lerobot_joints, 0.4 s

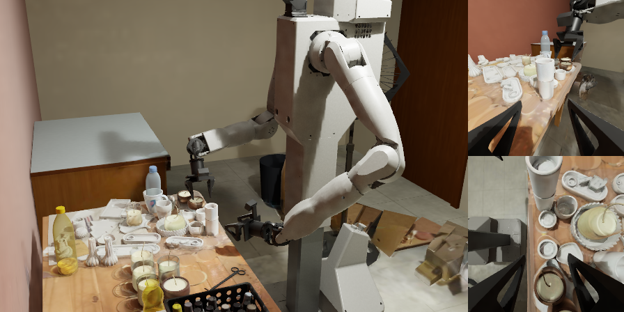R joints -7 -17 27 91 40 -22 76, 476 -29 101, 0 50 -87, 100 0 0, 71. L joints -7 50 -41 -83 36 -36 26, 410 206 81, 57 -82 -11, -82 -57 -1, 77. Torso joints -100. Base. Camera 912 1786 958, -28 -90 -34, -95 30 0
{"right_j1.pos": -6.8, "right_j2.pos": -17.1, "right_j3.pos": 26.7, "right_j4.pos": 91.2, "right_j5.pos": 39.8, "right_j6.pos": -22.1, "right_j7.pos": 76.3, "right_grip.pos": 79, "left_j1.pos": -6.6, "left_j2.pos": 49.6, "left_j3.pos": -40.8, "left_j4.pos": -83.1, "left_j5.pos": 36.5, "left_j6.pos": -35.6, "left_j7.pos": 26.4, "left_grip.pos": 86, "t1.pos": -100.0, "forward.pos": 0.0, "left.pos": 0.0, "turn_left.pos": 0.0}

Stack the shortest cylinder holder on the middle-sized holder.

{"right_j1.pos": -6.7, "right_j2.pos": -17.0, "right_j3.pos": 26.7, "right_j4.pos": 89.3, "right_j5.pos": 39.8, "right_j6.pos": -20.9, "right_j7.pos": 75.0, "right_grip.pos": 79, "left_j1.pos": -6.6, "left_j2.pos": 49.6, "left_j3.pos": -40.8, "left_j4.pos": -83.1, "left_j5.pos": 36.5, "left_j6.pos": -35.6, "left_j7.pos": 26.4, "left_grip.pos": 87, "t1.pos": -100.0, "forward.pos": 0.0, "left.pos": 0.0, "turn_left.pos": 0.0}
